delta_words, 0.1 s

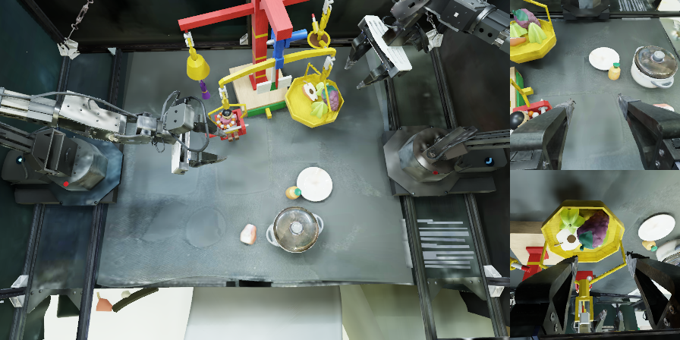R 240 624 430, -34 93 -15, 36 -1 -93, 52. L -79 638 252, 88 47 1, 3 -3 -100, 48. Camera 828, 0 96 29, 100 0 0

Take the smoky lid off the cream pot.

R right 7 up 18 near 7 tipaway 1 close 1 L right 18 down 7 near 27 tipaway 1 cw 4 tipleft 6
